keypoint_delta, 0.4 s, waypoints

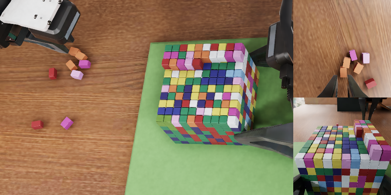R -151 670 336, -98 14 17, 17 0 99, 81. L -370 674 450, 31 94 -14, -43 1 -90, 12. Camera 698, -33 83 44, 93 37 0

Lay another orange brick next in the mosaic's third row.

R500500500501499505499500496 L498507500501499504498499495
